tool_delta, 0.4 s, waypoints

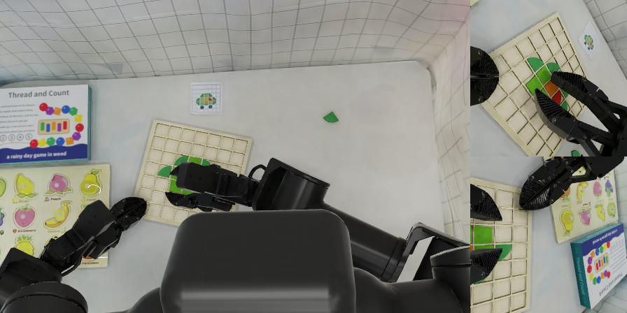R -126 1221 144, -68 71 15, 21 0 98, 35. L -204 1243 102, 54 70 47, 65 0 -76, 0. Camera 1264, 0 99 17, 100 0 0

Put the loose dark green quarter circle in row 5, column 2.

R506499500500501501501 L497501500501499499500
